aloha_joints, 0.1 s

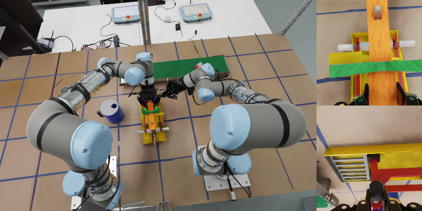R joints 85 -83 128 -132 -45 86, 446 -86 127, 0 71 -70, -100 1 1, 18. L joints -115 -110 -94 -92 79 159, 354 9 147, -51 0 -86, 1 100 -1, 39. Camera -36 -11 1019, 42 -3 -91, -11 -99 -2
[-2.013, -1.928, -1.648, -1.611, 1.378, 2.768, 0.44, 1.476, -1.451, 2.235, -2.304, -0.786, 1.503, 0.20]

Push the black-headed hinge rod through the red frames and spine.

[-2.013, -1.928, -1.648, -1.611, 1.378, 2.769, 0.00, 1.484, -1.448, 2.235, -2.314, -0.783, 1.513, 0.00]
